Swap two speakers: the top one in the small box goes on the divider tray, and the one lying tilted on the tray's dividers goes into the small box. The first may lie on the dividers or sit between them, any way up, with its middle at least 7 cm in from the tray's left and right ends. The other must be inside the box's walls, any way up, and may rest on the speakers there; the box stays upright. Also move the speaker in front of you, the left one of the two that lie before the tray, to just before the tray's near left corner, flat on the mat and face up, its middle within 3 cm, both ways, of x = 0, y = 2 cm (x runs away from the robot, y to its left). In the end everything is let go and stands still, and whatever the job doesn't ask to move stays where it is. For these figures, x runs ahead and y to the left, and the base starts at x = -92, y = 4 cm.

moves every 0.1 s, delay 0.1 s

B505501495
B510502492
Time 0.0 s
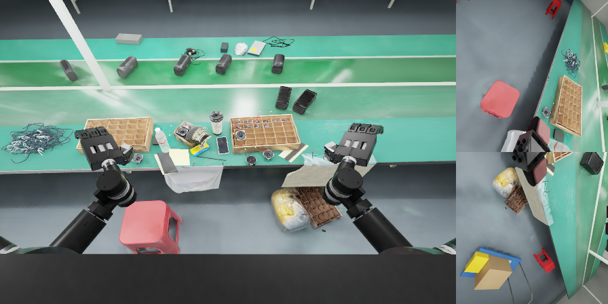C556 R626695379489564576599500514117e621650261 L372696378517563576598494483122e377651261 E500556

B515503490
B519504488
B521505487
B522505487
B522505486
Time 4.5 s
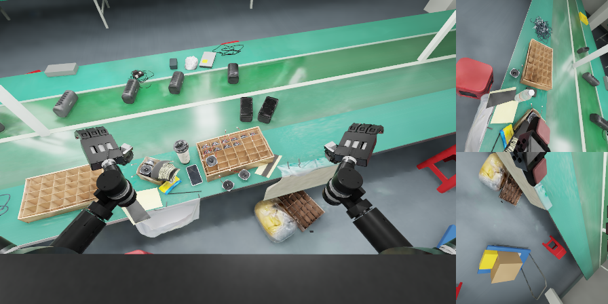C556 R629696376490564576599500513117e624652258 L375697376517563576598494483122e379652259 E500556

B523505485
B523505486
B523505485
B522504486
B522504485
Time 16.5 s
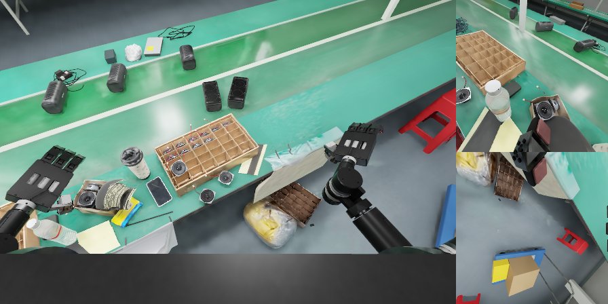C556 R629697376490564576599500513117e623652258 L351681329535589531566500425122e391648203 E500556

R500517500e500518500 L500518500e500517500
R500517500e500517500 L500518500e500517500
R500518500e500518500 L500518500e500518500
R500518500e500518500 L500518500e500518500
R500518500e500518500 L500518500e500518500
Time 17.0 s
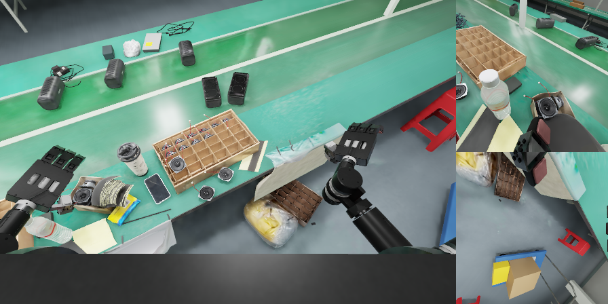C556 R627697377489564576599500514117e623653259 L350682327535589531567500425122e390649201 E500556

R500518500e500518500 L500517500e500518500
R500518500e500518500 L500517500e500518500
R500518500e500518500 L500518500e500518500
R500512500e500512500 L500512500e500511500
R500506500e500506500 L500506500e500505500
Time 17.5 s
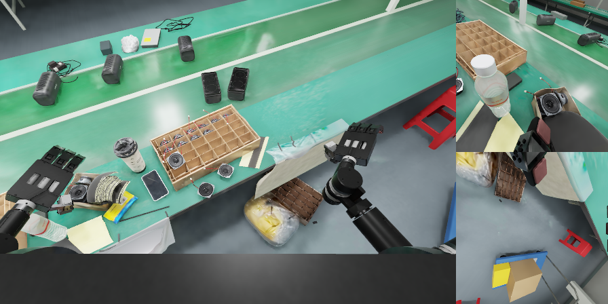C557 R625700374490564576599500513117e619655256 L347685327535589531566500425122e387651200 E500556

R500502500e501503500 L500503500e500503500
R500502500e501504500 L500503500e500504500
R500503500e501505500 L500502500e500505500
R500503500e501506499 L500502500e499506500
R501503500e500505499 L500503500e500505500
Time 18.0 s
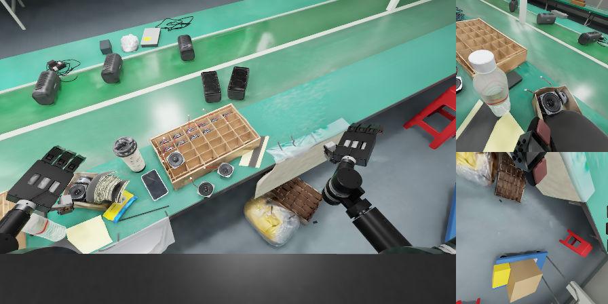C557 R625700374489564576599500514117e619655256 L347685327535588531566500425122e387651200 E500556

R501503500e500503500 L500503500e500503500
R500503500e501504500 L500503500e500504500
R499502500e501505500 L500503500e500505500
R500503500e501506500 L500503500e499506500
R501504500e501505500 L500503500e500505500
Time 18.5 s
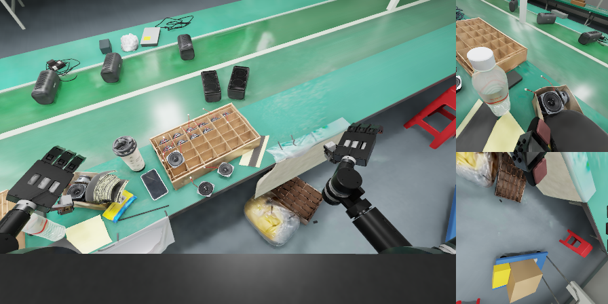C556 R625698377490564576599500513117e619654259 L347683331535588531566500425122e387650204 E500556

R500503500e500504500 L500502500e500504500
R500502500e500505500 L500503500e500505500
R500502500e501506500 L500503500e499506500
R500504500e501504500 L499503500e500504500
R500503500e500503500 L500503500e500503500
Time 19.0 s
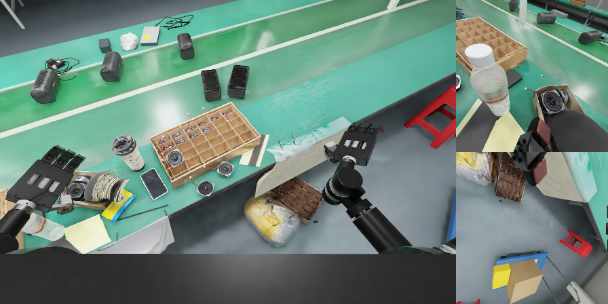C556 R625698377490564576599500513117e619654259 L347683331535589531566500425122e386649204 E500556

R500502500e500504500 L500503500e500504500
Re501504500 Le500504500
Re501504500 Le499504500
Re501504499 Le499504500
Re501504499 Le500504500
Re501504500 Le500504500
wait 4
L491515507499501499477
L482530514498502498477
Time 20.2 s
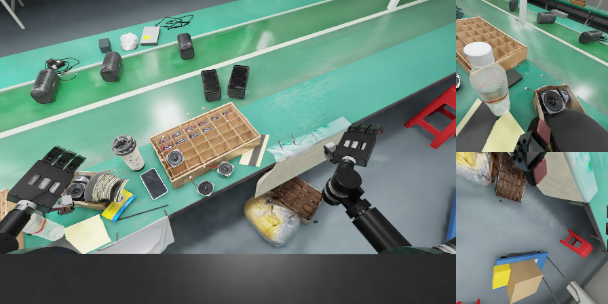C556 R625699378490564576599500513117e619654259 L346686332536588530565499424096e384650206 E500556

L478533517497502498485
L478534517497502499482
L488519510
L497504503
hold
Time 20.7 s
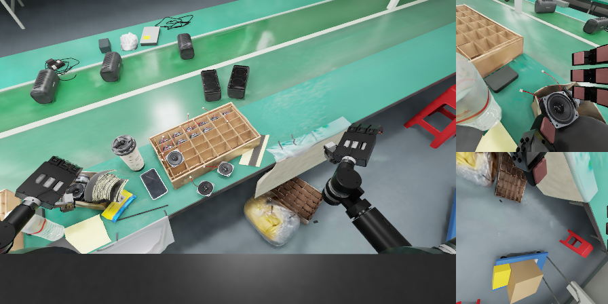C556 R625699377490564576599500513117e619654259 L338698338538589526563495423082e373651212 E500556

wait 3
L498507506499500499486
L496515512497500498486
L495514512497500498496
L495512509497500497494
L494511506496500496500
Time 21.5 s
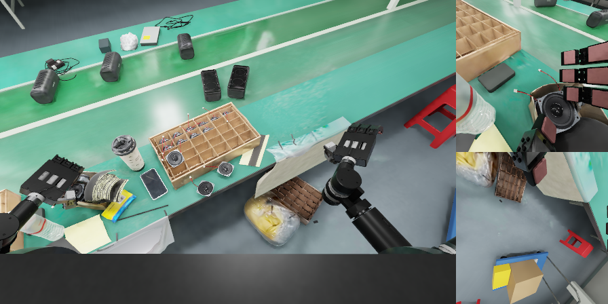C556 R625699377490564576599500513117e619654259 L336704342541589522563490423061e371652218 E500556

L494509504495500496500
L494508503495500496500
L493509503494500496500
L496506496495500497500
L499502489498500498500
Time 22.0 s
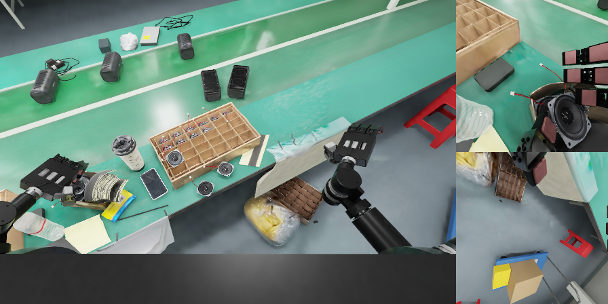C556 R625699377490564576599500513117e619654259 L334708343548587513562478424062e367653225 E500556

L500501486
L500501486498500499500
L500501491
L500501497
hold
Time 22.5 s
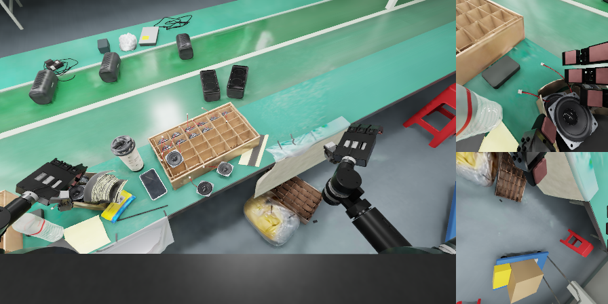C556 R625699377490564576599500513117e619654259 L333708338549586512561476425062e366652223 E500556

hold
L497502505
L494503511
L496501508
L499500502
hold
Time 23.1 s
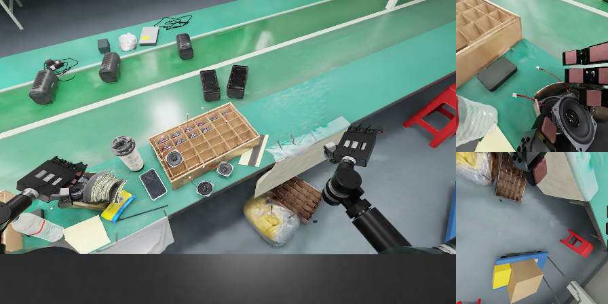C556 R625699377490564576599500513117e619654259 L332709341549586512561475425062e365653225 E500556

hold
hold
L499501500500501500490
L499501501500501499490
L500500495
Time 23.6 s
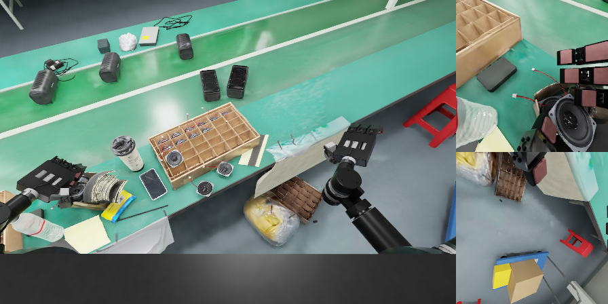C556 R625699377490564576599500513117e619654259 L332709341549586512561475425051e365652225 E500556

L500500490
L500502487
L500500500 B500500500
L500500500
L500499503
